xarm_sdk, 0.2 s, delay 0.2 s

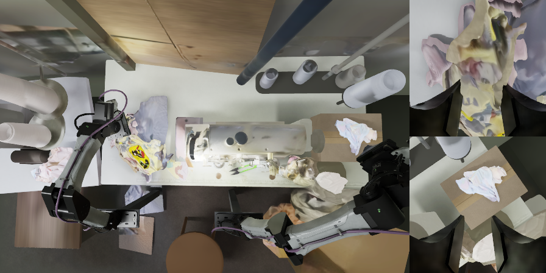R 307 -645 347, 64 -44 -63, -57 -82 -1, 37. L 386 235 51, 21 6 -98, 24 -97 -1, 45. Camera 299 -195 1068, 7 7 -100, 1 -100 -7
right.set_servo_cartesian([306.7, -644.5, 346.6, -179.5, -50.8, -35.2])
right.set_gripper_position(357)
left.set_servo_cartesian([385.7, 234.9, 51.4, -179.6, -12.7, 13.5])
left.set_gripper_position(442)

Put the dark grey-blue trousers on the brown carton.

right.set_servo_cartesian([306.8, -644.5, 346.7, -179.5, -50.9, -35.2])
right.set_gripper_position(354)
left.set_servo_cartesian([386.6, 234.9, 79.6, -179.9, -14.1, 13.6])
left.set_gripper_position(372)
